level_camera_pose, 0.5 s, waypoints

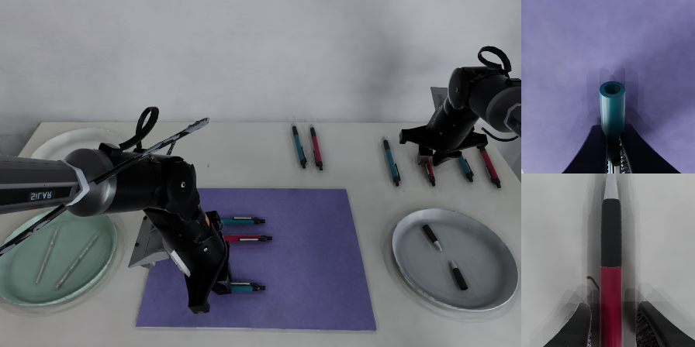R 324 498 540, 4 95 30, 99 0 -11, 26. L -56 494 273, 26 97 -2, 2 2 100, 10. Camera 512, 0 70 71, 100 1 0
R581624385504595530599500489026 L486623318526597498502502600010

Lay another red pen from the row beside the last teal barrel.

R581625385503595530599501489000 L486624318526597498503502600025
